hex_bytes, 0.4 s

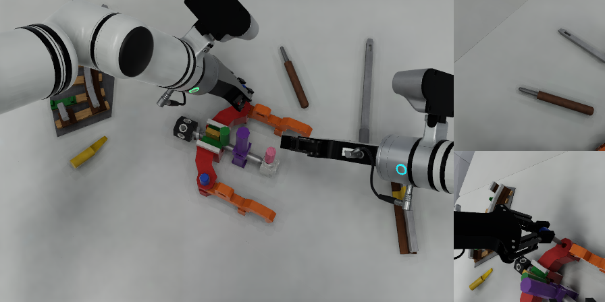R 99 672 267, -68 63 38, 73 65 22, 29. L 23 696 364, 41 86 29, 59 -1 -81, 13. Camera 790, 0 93 35, 100 0 0

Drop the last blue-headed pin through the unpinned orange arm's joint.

7F792185385974AB278978087EC7FA800800800FFF
